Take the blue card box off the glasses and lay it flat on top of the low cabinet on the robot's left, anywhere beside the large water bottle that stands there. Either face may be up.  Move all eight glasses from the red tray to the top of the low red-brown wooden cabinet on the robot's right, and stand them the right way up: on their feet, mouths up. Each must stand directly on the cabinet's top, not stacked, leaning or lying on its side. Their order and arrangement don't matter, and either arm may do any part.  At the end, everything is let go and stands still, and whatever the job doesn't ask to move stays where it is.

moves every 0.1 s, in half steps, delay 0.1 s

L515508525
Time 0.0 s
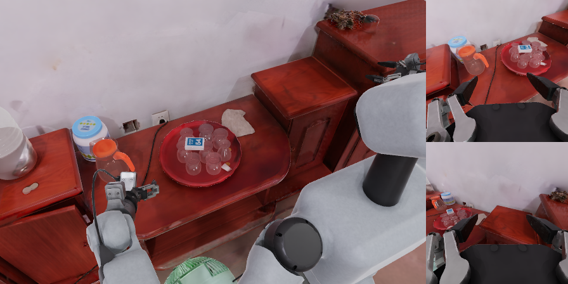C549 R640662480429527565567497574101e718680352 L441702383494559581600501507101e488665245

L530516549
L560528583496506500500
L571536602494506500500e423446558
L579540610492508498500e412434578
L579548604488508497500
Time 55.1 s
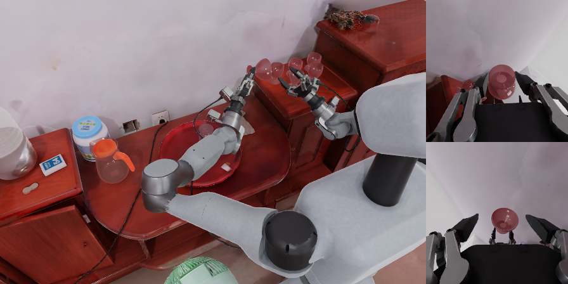C549 R566672493425456548480586547099e689658426 L541672491537463585521414453058e467668354

L518480509
L510488502
L500494500
L500494500
L500494500
L500494500
L500496500
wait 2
R484494505
R467486510
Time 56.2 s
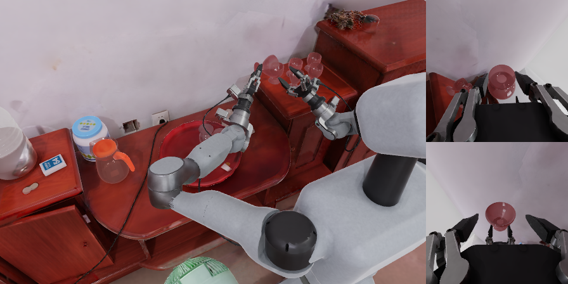C549 R565673494425456549480586547099e688659427 L543669492536461585520415452058e470670357

R453478516
R449472520
R461480514500502500496
R476488509
R488496505498500500465
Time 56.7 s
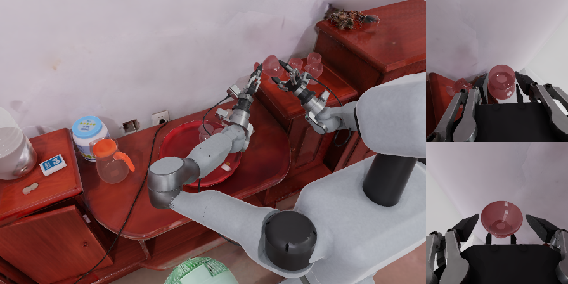C549 R555667497425456549480586547093e683660430 L543669492536461585520415452058e470670357

R492498504500500500467
R496500504500500500476
R498502502500502500483
R500502502500502500483 L504500500500500500524
R502502502500500500483 L506500500500500500524
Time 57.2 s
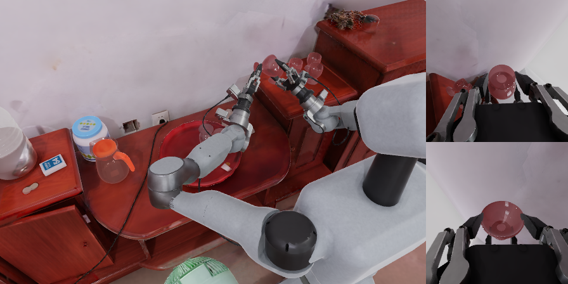C549 R554667497425456549480586547082e684659429 L543669492536461585520415452069e468669354

R527502513500500498490 L479504485498500500519
R555502523 L447510469498500502505
R586514538505508476490 L426542462485492521500
R600524543510510454490 L430572459470486539500
R606522545511514446490 L448576461466486546500
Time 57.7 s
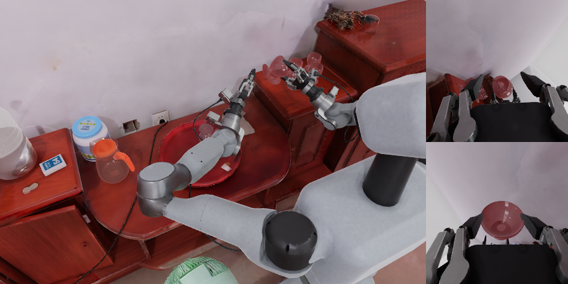C549 R570673504419469550498587550082e693656422 L532676485536476590535414463081e464662347

R594522539513514445490 L463576468464486548500e478408461
R588518534513512445490 L471574471464486548500e489410477
R592520538513514445490 L469574470464486550500
R592516538513514445490 L469576470464484550500
R590518536513512445490 L469578470464486548500
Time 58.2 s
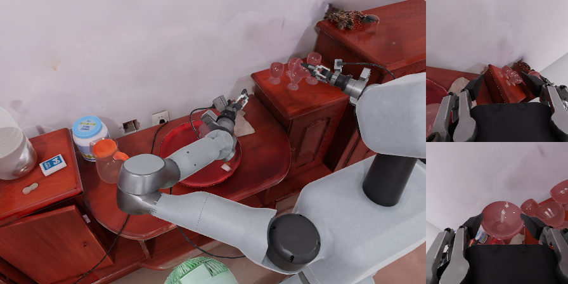C549 R594684514420510559549568555082e709650405 L522697478523523595574433498081e461641342

R590512538515512445490 L475578473464488548505
R590514542515514445490 L469578474464486550505
R590514542515514445490 L473576473464486550500e539452560
R588516540513512445490 L471576473464486550500e549464572
R588522542513512447490 L471576475466488544500
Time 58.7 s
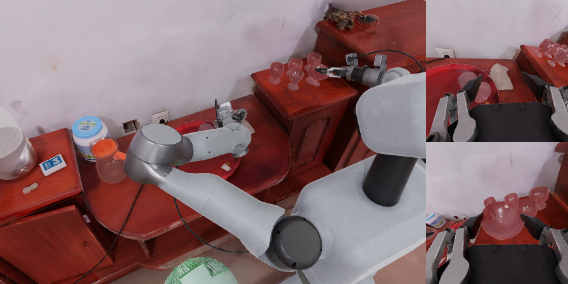C549 R618693523442543569581524553082e714650397 L515718471492557581594476526085e469627353

R588530544512512451490 L467574478468488543500
R576542542507508470490 L467564482481490527500
R562548541505502488490 L479548487493496512500
R545560532 L479532489496496504500
R529558525 L490514496
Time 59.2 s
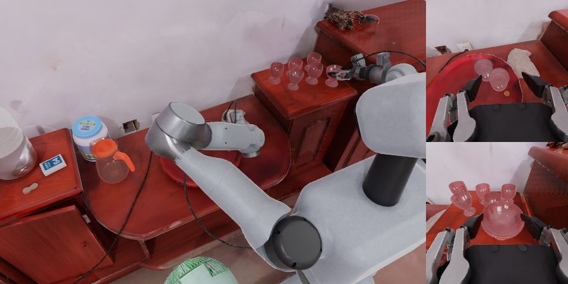C549 R636705534458550575587500549082e713650398 L510731467475566571594500533085e477625365

R507542516 L492504500
R506530510 L494504500
R500512506 L494504500
L496502500
hold
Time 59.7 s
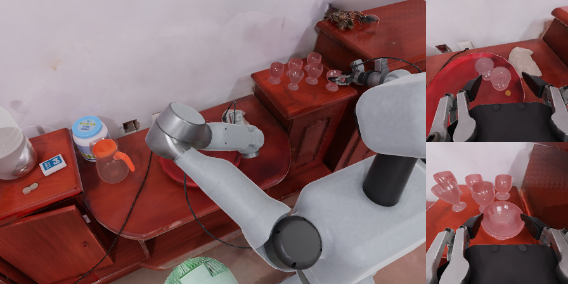C549 R638711536458551575587500549082e712649401 L510731467475566571594500533085e477626365

hold
hold
R498502498500500500519 L496518508
R498502498500500500519 L491534516
R498500500500500500516 L489550521
R500500500500500500506 L489556527
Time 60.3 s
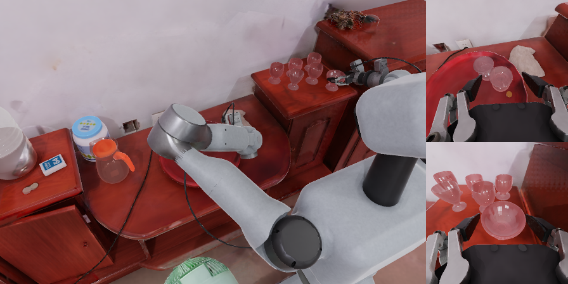C549 R637711536457550575587500549099e712649401 L508737470475566571594500533085e478629367

L491544522500500500495
L493528514500500500495
R513480481 L496512510500500500465
R524460461 L500506506500500500468
R523426439500500506500 L500502502502500500479
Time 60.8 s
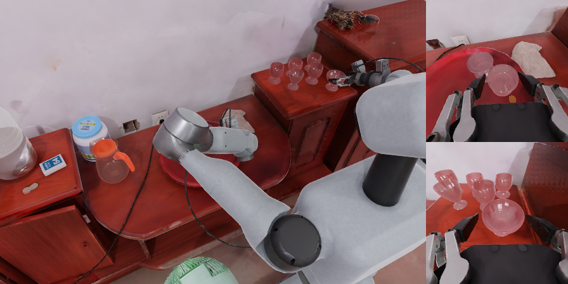C549 R642708530458552575587500549099e715651395 L506744474475566571594500534066e479634370

R510406420499498512500 L502502500500500500484
R464412426498492534500 L502480498500500500484
R417428438495488552500 L502456498500500500484e487480481
R400454451491486558500 L510412508506504494490e474466461
R400466459489486560500 L519384515511504486490
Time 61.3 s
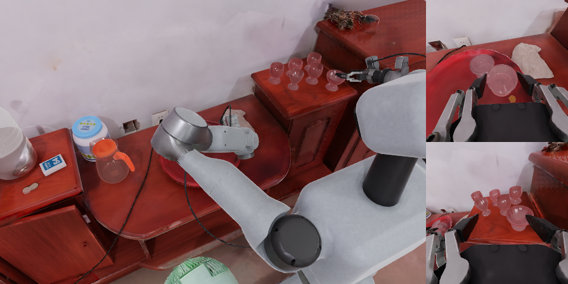C549 R627689514435534568576537554099e719654385 L507734473477566572594497533066e475633364

R402478465487486557500 L531386522525508471490
R400480465489486558500 L543400524536514458490
R400484465487486555496 L537422516534514452490
R400488463487486555500 L541422518534514452490
R398486463489486558500 L541424520536512452490
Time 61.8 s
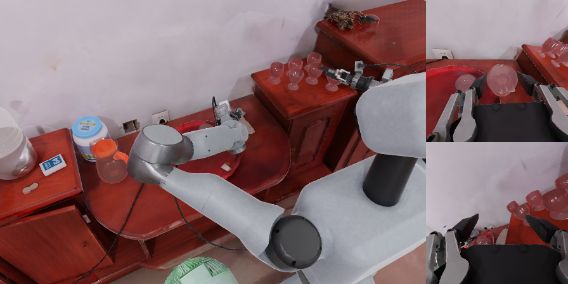C549 R604680507419501558541572556097e714652396 L517712479506547588589458516066e466635350

R398492461487484555500 L541426522536512452490
R398492463487484555500 L539430522534514454490
R400490465487486555500 L535426524534512454490
R400494463488488547500 L535426526536510452490e498580498
R402486465492488540500 L537428526536512452490e507580512
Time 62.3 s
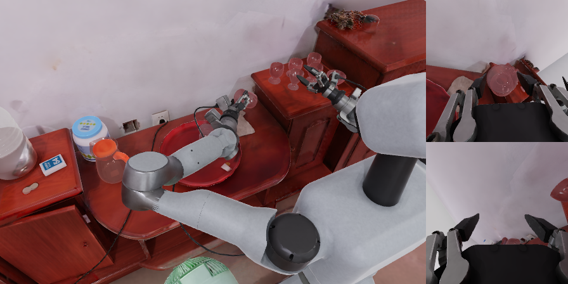C549 R576674497422461550488587548097e697651419 L531691485533503594558421482066e462653346

R425486474497492524500e456552536 L537432524534512452490
R453490486498498510500 L537428526534512454490
R480494495 L539428526532512457490
R490494496 L537430526528510463490
L529444521517504477490e528518543
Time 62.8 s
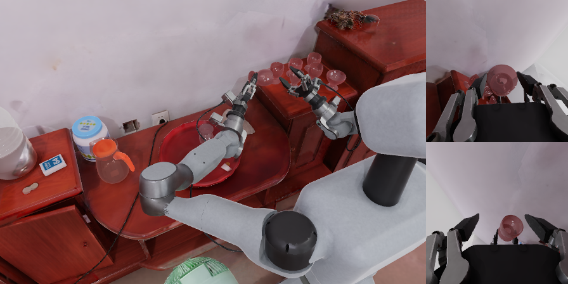C549 R567673494424456549480586547097e690657426 L540675490537466586524414456066e467668352

L521456517508502490490e516492533
L514470507
L502484502
L500492500
L500492500
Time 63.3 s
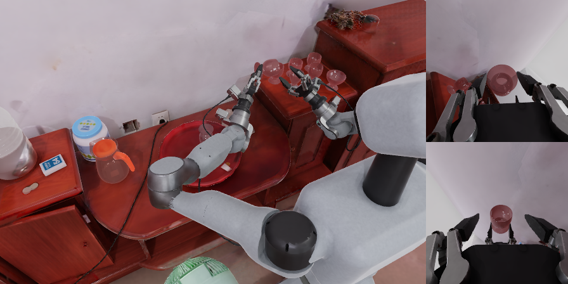C549 R567672494424456549480586547097e690657426 L543670492536462585520414453066e470670357

L500492500
L500492500
L500492500
L500496500
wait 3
R480494503
R458488504
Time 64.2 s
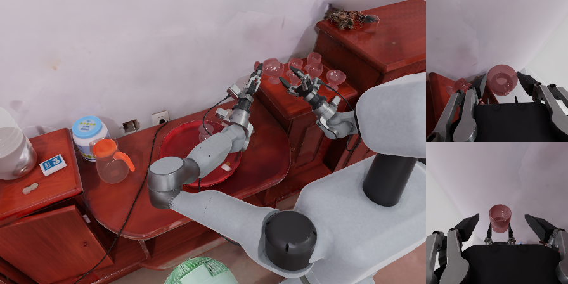C549 R566673494424457549481586547097e688658427 L543669492536461585520415452066e470670357

R440478505
R433476509
R448480505502500502478
R468488504502502502478
R486498505500502500460
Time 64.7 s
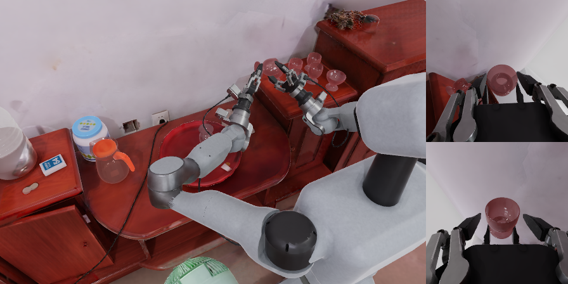C549 R551668496425456549480586547074e681661431 L543669492536461585520415452066e470670357

R494498502500500500463
R500500502500500500474
R500500502500500500481
R502500502500500500481 L504498500500500500524
R504500504500500500481 L504498500500500500524
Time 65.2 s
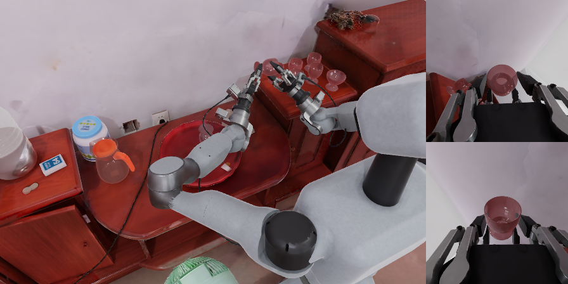C549 R551668496425456549480586547062e682660431 L543669492536461585520415452069e469669355

R527502513500500498490 L479502485500500500519
R553502521500502494490 L449508470500500500505
R575516532505508472490 L422542464491498520500
R579524530510510452490 L416572462482498541500
R579526530513512447490 L417578472477498553500e461410442
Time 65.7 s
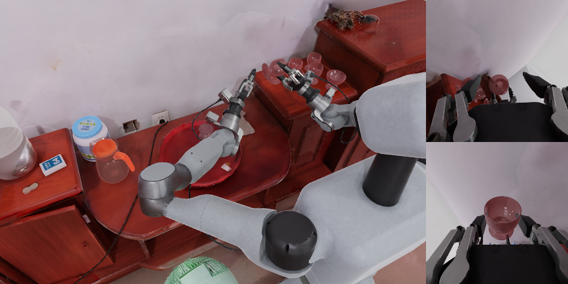C549 R564674502419471551500587550062e691656424 L531676485542471586532416456089e464663348

R571524525513510447490 L431576481477500557500e476406461
R565526521513510447490 L441576483477500559500
R567524523513512447490 L435580483475498559500
R565526521513512447490 L439580483475500559500
R565522523513512447490 L437576485477500559500
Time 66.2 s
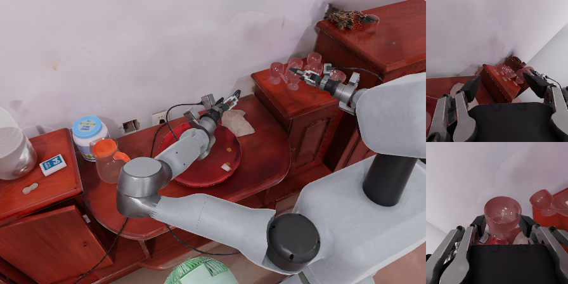C549 R583686509421513560553564555062e707649409 L515699480545520587576441473089e460642339

R563524523511512446490 L435576485477500559500
R563522523513510447490 L435576483477500559500
R561522523513510447490 L439576485477500559500
R561526525513512447490 L441578483477500557500
R555530525512510449490 L445576483480500551500e515476525
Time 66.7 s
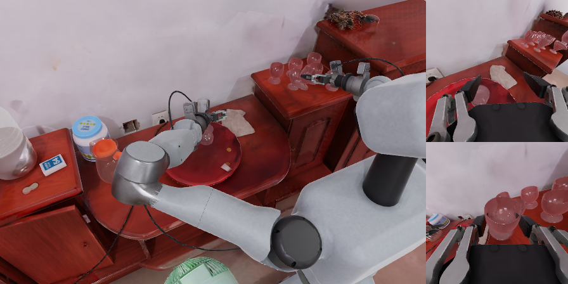C549 R601698516444543571583522552062e711648403 L499720476525557579597484481089e462631341

R553536525512510451490 L445576483482500547500e515486529
R547546526508506466490 L457562486489500527500
R541554526503502480490 L466546490493500512500
R537562526500502490490 L474526495
R521556521 L490510498
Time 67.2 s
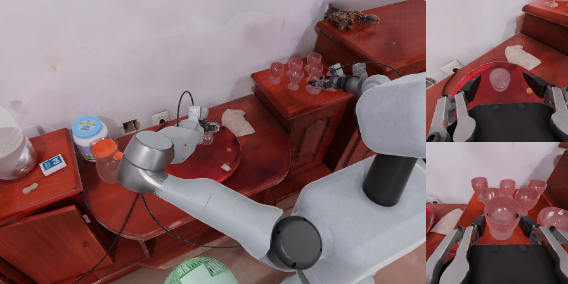C549 R611710522457551575587501549062e709648405 L491731473514566574598500481089e464629345

R509542512 L496502500
R508528510 L496502500
R502512506 L496502500
R502504502 L496502500
L496502498
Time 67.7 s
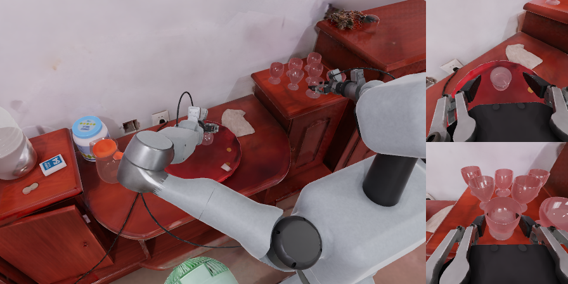C549 R613715524458551575587500549062e708648407 L491731473514566574598500481089e464630346

hold
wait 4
R500498500500500500527 L502518510
R500498500500500500527 L503534518
R500500500500500500522 L509552526
R500500500500500500507 L509556530
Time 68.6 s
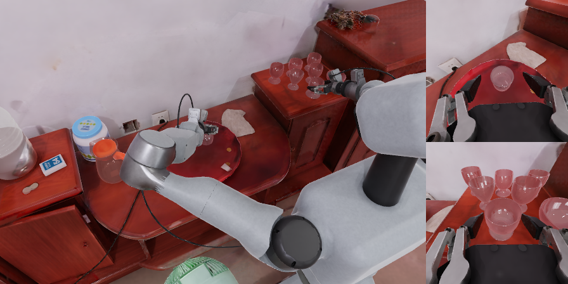C549 R613715524458551575587500549087e708648406 L491739477513566574598501481089e465633349

L507546522500500498492
L503530516500498498492
R509484482 L502512510502498500463
R520466465 L504504506502500500467
R523436443499498512500 L504502504500502500478
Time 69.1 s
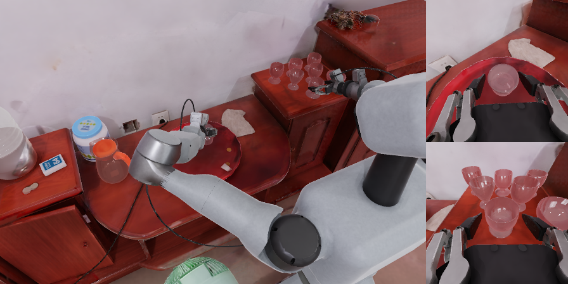C549 R616713521458552575587500549087e711649402 L492744480513566574598501482066e467637354

R522418425497496522500 L504502502500502500484
R493424436494492540500 L504480500500500500484
R456432452493488554500 L504456500500500498484
R446452465491488556500 L512414507502500494490
R441464471489488556500 L521386511506500490490
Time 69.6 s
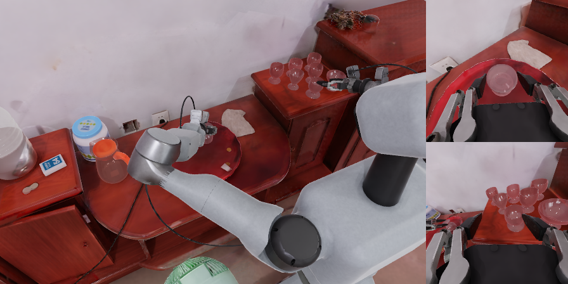C549 R609692505432531567573540555087e717653389 L493734480515566574598498482066e465635350

R439474477487488553505 L547382518516500469490e478494453
R435480481487488553505 L561398517522500451490e472528451
R433484483487488553505 L559418513523498445490
R433488483488488551500 L563424513523500443490
R433488481488488551500 L565424515525500443490
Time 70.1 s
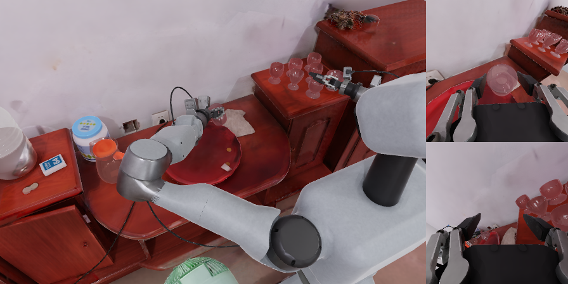C549 R591682501418496556534575556092e710651401 L508709484538538584589459478066e461639343

R431488481488488551500 L563428515523498443490
R431490481488486551500 L567428515523498443490
R431490481488486551500 L567426515523500443490
R431488483488488545500 L569430513523500443490
R429484481490490542500 L569430515523500443490
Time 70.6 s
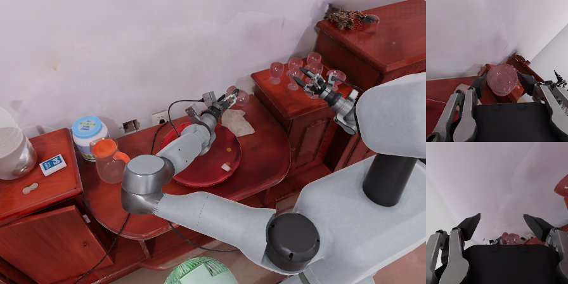C549 R574674496422462549488586549092e696652420 L524690488546497589558425467066e462654345

R443486485495494526500 L569430513523500443490
R456492490495498512500 L567428515523500445490
R482494499 L563430515520500451490e534550552
R492500498 L561430515518500457490e538542552
R500506500 L552444510511500477490
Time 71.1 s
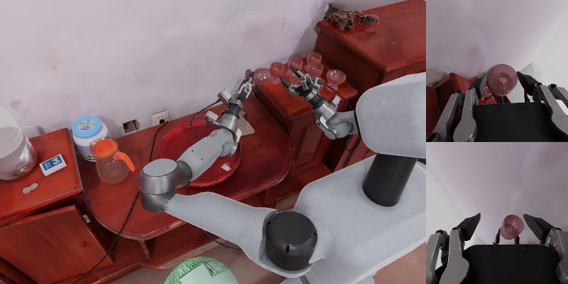C549 R567672494425455549480586547092e690658426 L538674491538464586524415454066e467666353

R500504500 L538460508504500490490
L514476503
L508486500
L502494500
L502494500
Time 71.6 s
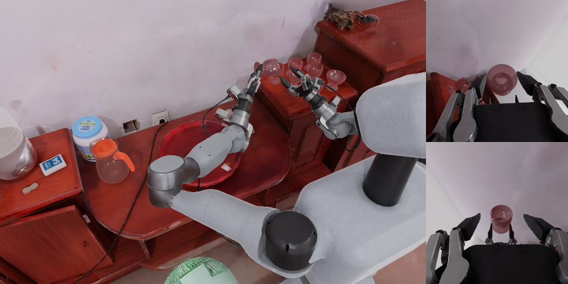C549 R567672494425456549480586547092e690658426 L543670492536462585521415452066e470668357

L502494500
L502494500
L500494500
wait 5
R478494503
R458488506
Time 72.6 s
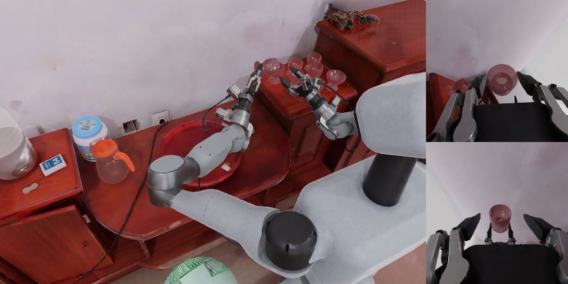C549 R566672494425456549480586547092e688659427 L543669492536461585521415452066e470668357

R436478505
R430476509
R446480505502498502482
R468488506502500500482
R486498507500502498460
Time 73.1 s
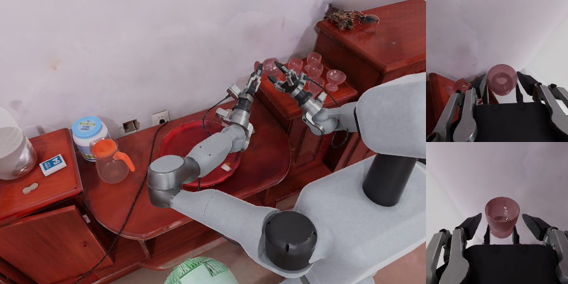C549 R552668496425456549480586547073e681661431 L543669492536461585521415452066e470668357

R492494502500500500464
R498496502500500502475
R498500502500500500481 L504500498
R500500502500500500481 L506500498500500500524
R502500502500500500481 L506500498500500500524
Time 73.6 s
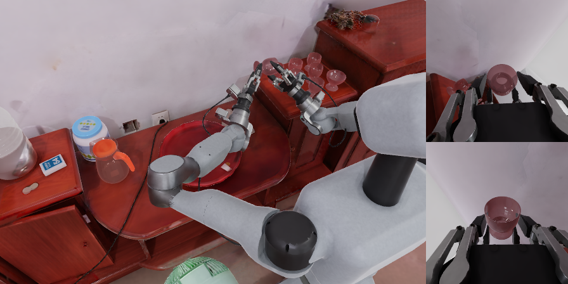C549 R551668496425456549480586547062e682661431 L543669492536461585521415452070e469668356

R527504513500500494490 L486504489500500500519
R553506521503502486490 L461510480498500500505
R565516525510510464490 L432518461
R553526517512510449490 L417522444
R549528512513512445490 L421526444
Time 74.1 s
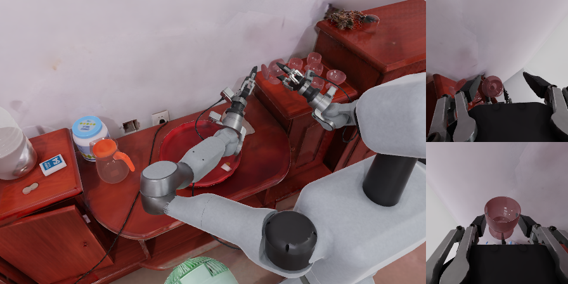C549 R562674501418474552505586551062e691655424 L533669484537460584520415451089e465667349

R544532508513512443490 L434526449
R538532504513510443490 L456520462
R540530506513510445490 L465518474e489482477
R538532506513512445490 L485512487e496482498
R538534506513512443490 L492508498
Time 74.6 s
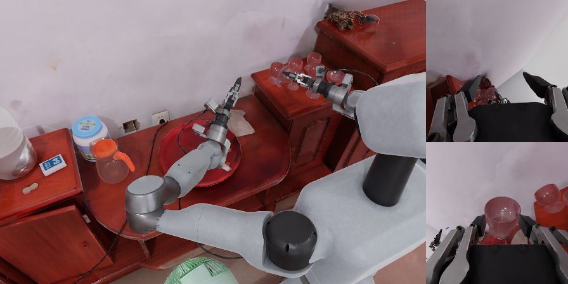C549 R574688504422515561555563555062e703647413 L522673475537461584520415452089e460665338

R532534506513510443490 L496504502
R534534510513510443490 L496506502
R530536507513510445490 L496506502
R526536507513510445490 L496506502
R520544509510508452490 L496506502
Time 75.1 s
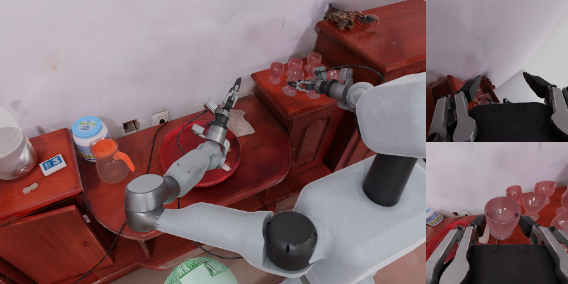C549 R584701508448545572585517551062e704644412 L522673475537461585520415452089e460664338

R517550513508506460490 L498504502
R517558515503502478490
R511556517
R513546517 Le502492506
R506532510 Le502492508
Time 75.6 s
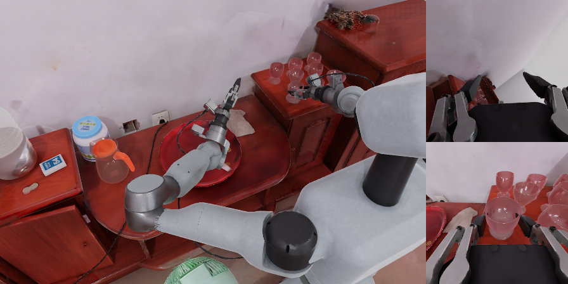C549 R588714511458551575587501549062e699642418 L521674475536462585520414453089e460663338

R500512506
R500506502
hold
hold
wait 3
R498500498500500500527
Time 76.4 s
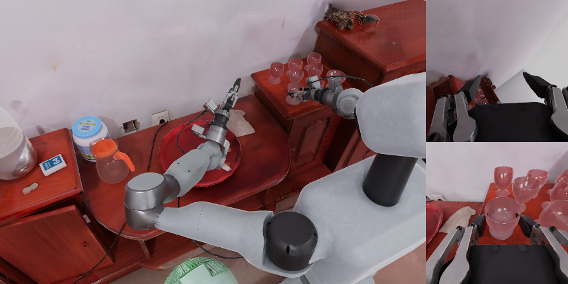C549 R588715512458551575587501549062e698643419 L522674475536461585520414452089e460662339

R500500496500500500527
R500500496500500500522
R500500498500500500507
R511484483
R520470467
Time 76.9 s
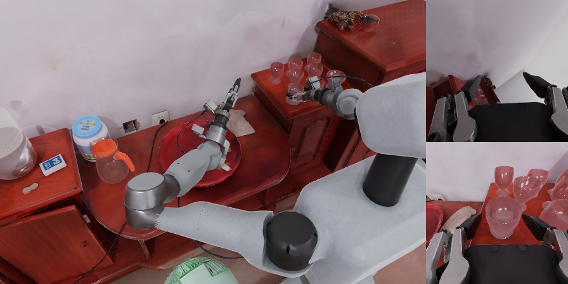C549 R589715511458551575587500549087e701644415 L522674475536461585520414452089e460662339

R529442445
R533426430
R529422431
R523430437
R516446455
